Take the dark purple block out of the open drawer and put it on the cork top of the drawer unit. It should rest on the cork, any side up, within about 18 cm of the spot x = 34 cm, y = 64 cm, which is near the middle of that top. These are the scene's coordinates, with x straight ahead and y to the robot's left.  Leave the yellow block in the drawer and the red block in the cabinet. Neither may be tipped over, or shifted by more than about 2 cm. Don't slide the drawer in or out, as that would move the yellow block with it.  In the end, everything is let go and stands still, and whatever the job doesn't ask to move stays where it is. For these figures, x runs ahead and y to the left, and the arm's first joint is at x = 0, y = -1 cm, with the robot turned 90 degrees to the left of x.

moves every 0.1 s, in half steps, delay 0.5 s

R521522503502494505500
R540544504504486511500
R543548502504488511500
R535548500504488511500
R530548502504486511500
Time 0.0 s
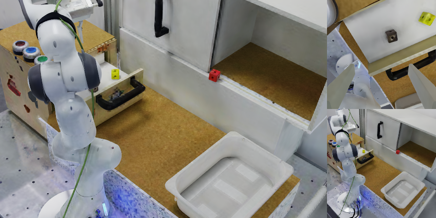C540 R418729612521597490589486543080e433691508

R534548502504490511500
R530552500504488511500
R519548502506486511500
R520552500507490510500
R513530499504494506500
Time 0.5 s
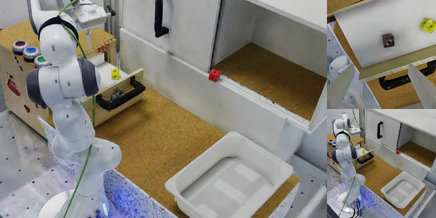C540 R427739613513599494584492553080e434692502

R503522499502494505500
R500520500502494505500
R504530500502494505500
R504524500503496503500
R501514498501496503500
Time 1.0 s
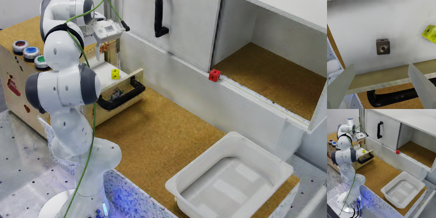C540 R434752614506600498580496560080e434693496

R501512498501496503500
R500514500
R502516501503498503500
R502514501502496505500
R501508498
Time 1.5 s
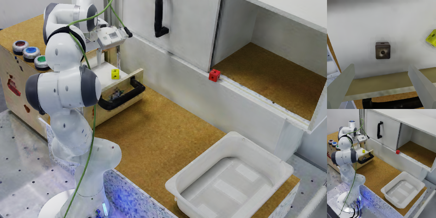C540 R435757614503600499577498564080e435693495

hold
hold
hold
hold
hold
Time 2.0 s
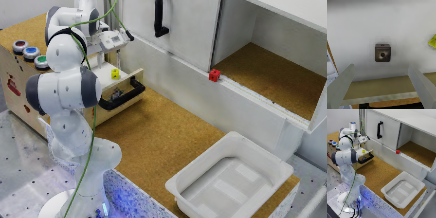C540 R435760614500600500575500566080e435693494

R500530500
R500560500
R499566502
R498552504
R498536504
R499538502
R499534502
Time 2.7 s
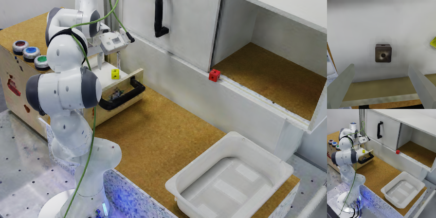C540 R435765613500600500576500566080e435693494

R499526502
R499516502
R498514504500500500474
R498514504500500500474
R499516502500500500486
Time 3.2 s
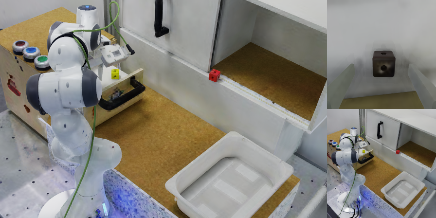C540 R435776613500600500576500566080e435693495

R499518502
R499516502
R499510502500500500460
R499504502500500500460
R499498502500500500460
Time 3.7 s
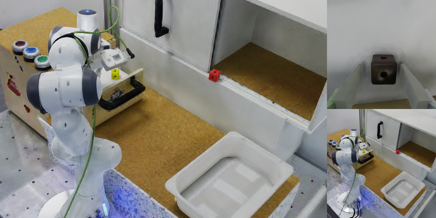C540 R435780614500600500576500566054e435693496

R499498502500500500466
R499500502500500500466
R497500501498500499466
hold
hold
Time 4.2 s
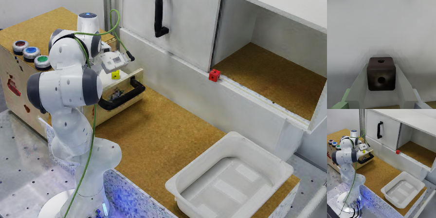C540 R435782614500600500576500565035e435692496

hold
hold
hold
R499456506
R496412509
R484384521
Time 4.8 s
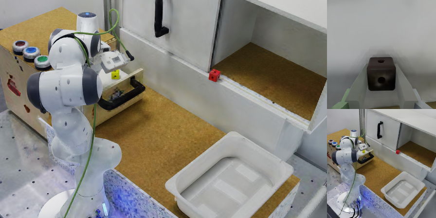C540 R435782614500600500576500565035e435692497

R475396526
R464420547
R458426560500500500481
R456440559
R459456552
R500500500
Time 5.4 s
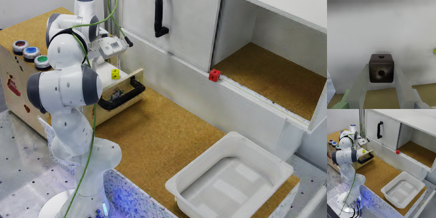C540 R432763618500600501576500565019e436692499

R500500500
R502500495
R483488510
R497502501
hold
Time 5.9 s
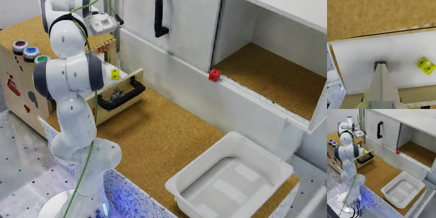C540 R423750630500600500576500565000e437691510

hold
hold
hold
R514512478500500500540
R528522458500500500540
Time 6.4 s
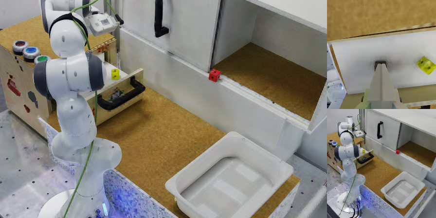C540 R424750629500600500576500565000e437691509

R534526449502500501540
R517514471501500503540
R510518483499500502535
R510522487499500502520
R512524483500500500506
R509516484
R505510489
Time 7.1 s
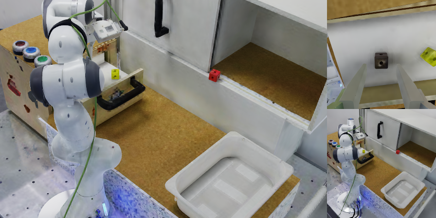C540 R429754621500600500576499565059e436691503

R506512492
R506512492
R505510489
R505510489
R503508493
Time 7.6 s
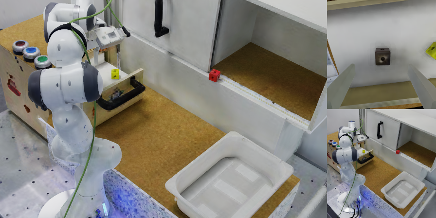C540 R431759618501600500576500565079e435692499

R501504498
hold
hold
hold
hold
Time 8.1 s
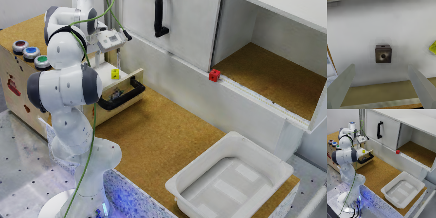C540 R433761616501600500576500565079e435692497

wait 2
R501530498
R501558498
R502562501
R499548502502500501500
R499534502
R497538501
R498534504
R497524503
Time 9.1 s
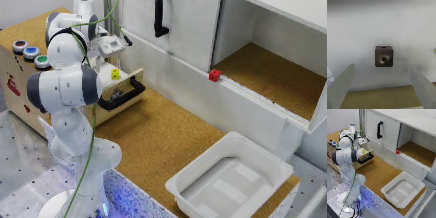C540 R433770616500600500576500565079e435692497

R497514501
R497514501500500500475
R497514501500500500475
R499518502500502500486
R497518501
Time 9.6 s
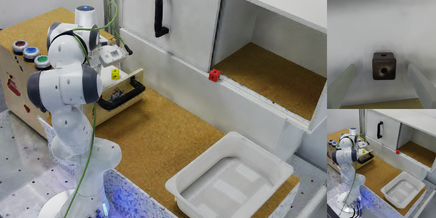C540 R433777616500600500576500565079e435692498

R497518501
R497510501500500500460
R498506504500500500460
R498500504500500500460
R499502502500500500466
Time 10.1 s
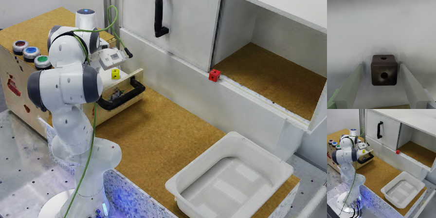C540 R433781616500600500576500565054e435692498

R497502501500500500466
R497502501500500500466
hold
hold
hold
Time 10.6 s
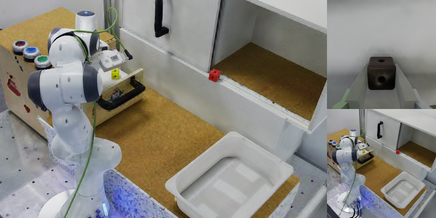C540 R433782616500600500576500565035e435692499

hold
R498456505
R496412509
R488382517
R484390521
R474412539
R466416551
R456426564
R451436570
R455458567
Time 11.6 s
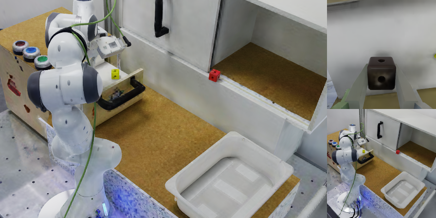C540 R430763619499600501576500565035e436692501

R461472559
R466478553
R460484555
R461490557
R461496557
